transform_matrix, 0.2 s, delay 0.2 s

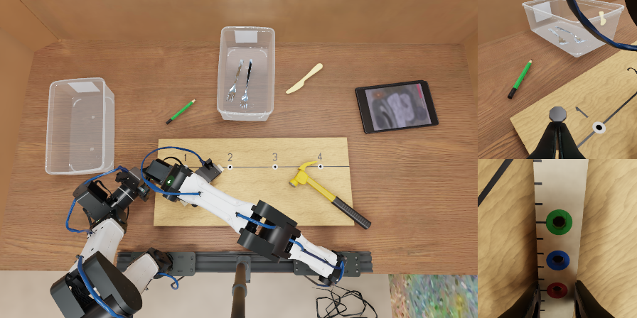R 225 154 39, 0 1 -100, -70 -71 0, 26. L 287 272 115, 76 -57 -30, -62 -78 -9, 3. Camera 145 0 919, 20 2 -98, 0 -100 -2
right matrix: 0.713 -0.701 -0.004 0.225 -0.701 -0.713 0.008 0.154 -0.009 -0.003 -1.000 0.039; gripper: 0.026
left matrix: 0.180 -0.619 0.765 0.287 -0.252 -0.781 -0.572 0.272 0.951 -0.089 -0.296 0.115; gripper: 0.003

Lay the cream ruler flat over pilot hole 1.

right matrix: 0.702 -0.712 -0.009 0.223 -0.712 -0.702 -0.001 0.150 -0.006 0.007 -1.000 0.034; gripper: 0.000
left matrix: 0.180 -0.619 0.765 0.287 -0.251 -0.781 -0.572 0.271 0.951 -0.089 -0.296 0.115; gripper: 0.000
